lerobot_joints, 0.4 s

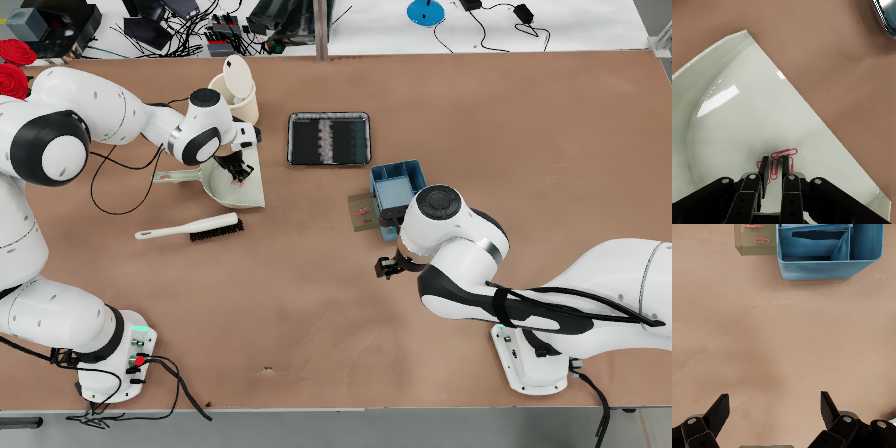R joints 39 -32 33 -161 24 131 42, 113 -196 186, 0 -1 -100, 19 -98 1, 88. L joints -18 27 -12 -127 11 152 -6, 476 257 22, -2 0 -100, -52 -85 1, 17. Camera -192 -29 1141, 41 -1 -91, -2 -100 0
{"right_j1.pos": 39.4, "right_j2.pos": -31.8, "right_j3.pos": 33.1, "right_j4.pos": -161.1, "right_j5.pos": 24.0, "right_j6.pos": 130.9, "right_j7.pos": 42.2, "right_grip.pos": 99, "left_j1.pos": -17.9, "left_j2.pos": 27.4, "left_j3.pos": -12.3, "left_j4.pos": -127.2, "left_j5.pos": 11.0, "left_j6.pos": 152.0, "left_j7.pos": -5.9, "left_grip.pos": 19}

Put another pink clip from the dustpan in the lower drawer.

{"right_j1.pos": 39.4, "right_j2.pos": -31.8, "right_j3.pos": 33.1, "right_j4.pos": -161.1, "right_j5.pos": 24.0, "right_j6.pos": 130.9, "right_j7.pos": 42.2, "right_grip.pos": 100, "left_j1.pos": -18.9, "left_j2.pos": 28.4, "left_j3.pos": -11.3, "left_j4.pos": -127.0, "left_j5.pos": 12.4, "left_j6.pos": 153.0, "left_j7.pos": -6.6, "left_grip.pos": 19}
